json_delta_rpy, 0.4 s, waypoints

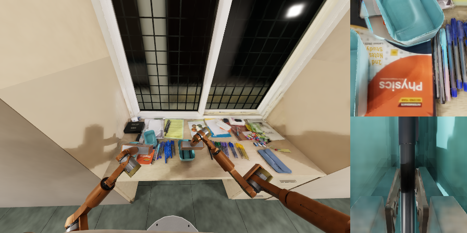R 618 -120 24, 35 3 -94, 5 -100 -1, 9. L 554 211 147, 67 0 -74, -3 -100 -3, 84. Base. Camera 161 -3 737, 78 1 -63, 2 -100 1

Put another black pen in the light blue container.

{"right": {"position": {"x": -1.1, "y": -0.5, "z": -3.9}, "rotation": {"roll": -0.4, "pitch": 0.1, "yaw": 0.6}, "grip": 0.28}, "left": {"position": {"x": 0.0, "y": -0.5, "z": 0.0}, "rotation": {"roll": 0.0, "pitch": 0.0, "yaw": -0.1}}, "base": {"forward": 0.0, "left": 0.0, "turn_left": 0.1}}
